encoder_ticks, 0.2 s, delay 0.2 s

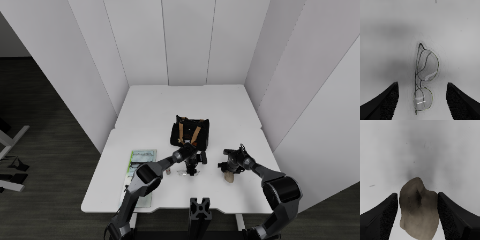R joints 13 97 -56 -8 45 29, 314 -234 79, 15 -2 -99, -14 -99 0, 52. L joints -45 124 -101 3 63 40, 334 -17 70, 6 -7 -100, -100 -6 -6, 62. Camera -126 27 973, 69 2 -72, 1 -100 -2
2195,3150,1413,1959,2564,2376,52,1530,3462,896,2077,2769,2509,62

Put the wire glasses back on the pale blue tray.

2195,3150,1413,1959,2564,2376,41,1520,3542,837,2075,2789,2493,62
